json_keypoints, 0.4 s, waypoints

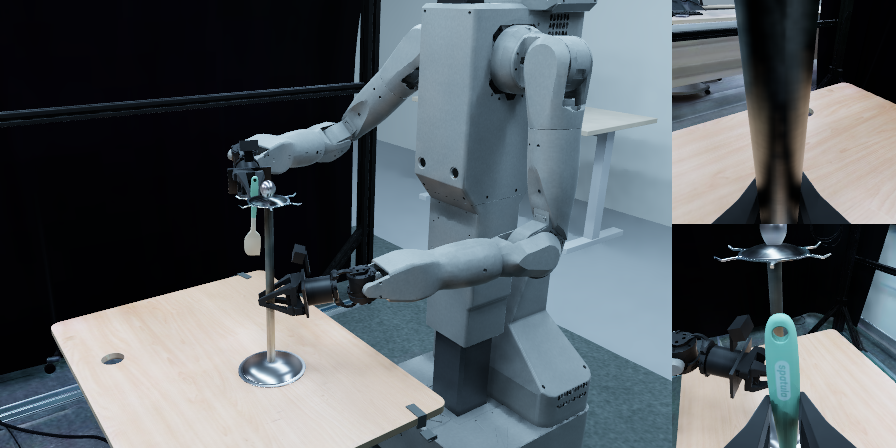R 594 -108 337, 34 92 -18, 94 -35 -1, 17. L 663 61 169, 86 -50 -14, -50 -86 0, 18. Base. Camera 1196 1147 775, -52 -78 -34, -84 55 0
{"right": {"points": [553.6, -219.2, 359.0, 577.3, -102.2, 337.3, 611.6, -114.8, 337.1]}, "left": {"points": [560.0, 121.0, 185.5, 653.2, 44.9, 168.9, 672.1, 77.3, 169.0]}, "base": [0.0, 0.0, 0.000]}

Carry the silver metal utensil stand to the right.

{"right": {"points": [559.2, -186.7, 362.6, 589.5, -71.4, 345.8, 608.3, -78.1, 345.6]}, "left": {"points": [559.8, 120.8, 185.2, 657.6, 52.5, 169.0, 667.7, 69.8, 169.0]}}
